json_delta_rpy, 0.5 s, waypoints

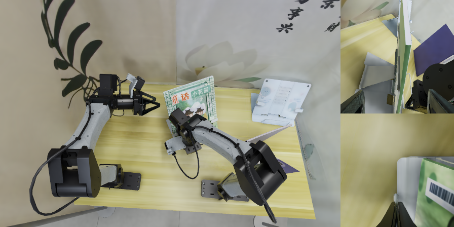R 171 -60 37, -2 -2 -100, 89 45 -3, 3. L 290 95 201, 24 -93 -28, -69 -37 62, 61. Camera -34 13 863, 39 2 -92, 9 -100 2

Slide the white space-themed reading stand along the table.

{"right": {"position": {"x": 3.2, "y": 9.5, "z": 1.0}, "rotation": {"roll": 0.9, "pitch": -1.0, "yaw": 0.8}, "grip": 0.00}, "left": {"position": {"x": 1.6, "y": 0.3, "z": 2.2}, "rotation": {"roll": 0.1, "pitch": -0.9, "yaw": 0.0}, "grip": 0.63}}
